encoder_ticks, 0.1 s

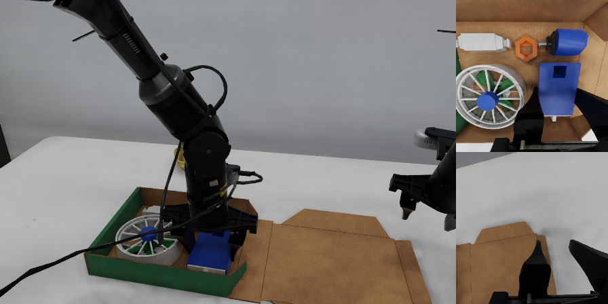R joints 0 109 -40 3 -4 11, 367 -286 80, 48 0 -88, -17 -98 -10, 55. L joints -47 126 -66 21 28 -65, 287 46 24, 18 0 -98, 0 -100 0, 65. Camera -167 -73 435, 88 18 -45, 20 -98 0
2050,3284,1588,2085,2004,2170,55,1514,3482,1301,2292,2368,1310,65

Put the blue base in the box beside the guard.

2090,3331,1464,2049,2178,2475,55,1518,3483,1298,2278,2371,1331,79
